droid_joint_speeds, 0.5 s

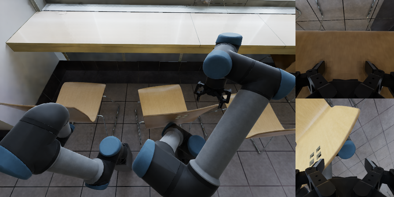R joints -216 -128 95 -44 -103 -1, 133 -249 154, -31 -5 -95, -51 -83 21, 85. L joints -106 -72 137 -176 -147 246, 191 646 -184, 86 -6 -50, 6 100 0, 85. Camera -192 48 684, 55 -1 -83, 0 -100 1

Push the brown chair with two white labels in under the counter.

[0.00, 0.00, 0.00, 0.00, 0.00, 0.00, 0.00, -0.23, 0.06, -0.03, -0.35, 0.10, -0.38, 0.00]
